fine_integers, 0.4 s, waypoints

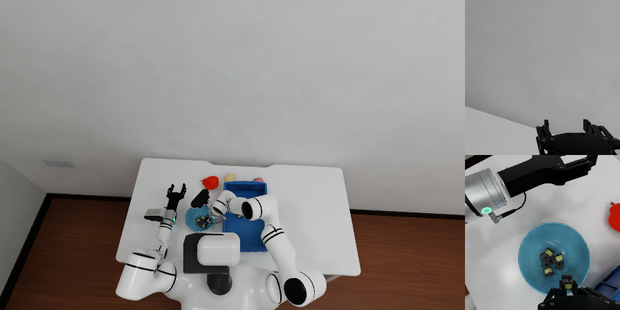R 338 102 116, 14 23 -96, 85 -52 0, 14. L 473 277 153, 100 -7 -6, -4 -93 36, 62. Camera -112 -36 1417, 53 4 -84, 8 -100 1
33758,10241,11598,-26029,-14550,-3592,1398,47323,27730,15334,20686,3202,19222,6200

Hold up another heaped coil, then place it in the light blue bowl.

33054,11114,8587,-25438,-15310,-3758,0,47323,27730,15334,20686,3202,19222,6200
